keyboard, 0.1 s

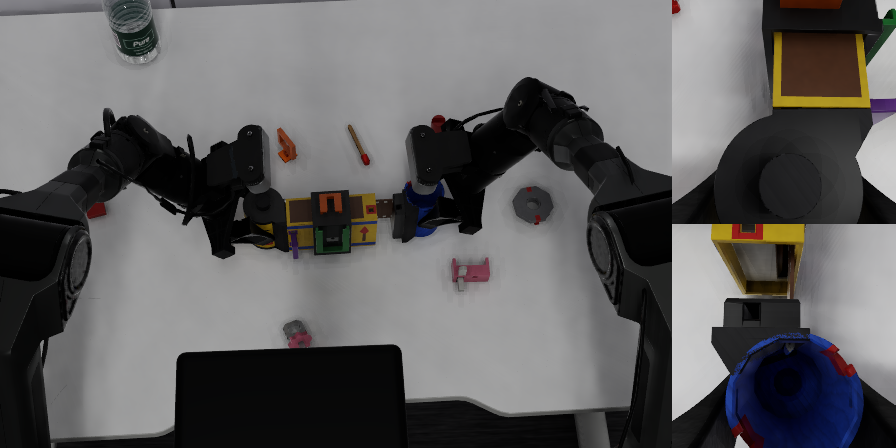R 111 1096 577, -50 86 -5, -10 0 99, 49. L -90 1104 559, 61 79 4, 7 0 -100, 49. Camera 1144, 0 89 45, 100 0 0

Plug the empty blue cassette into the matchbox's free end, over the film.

R> a3 x11 L> x12
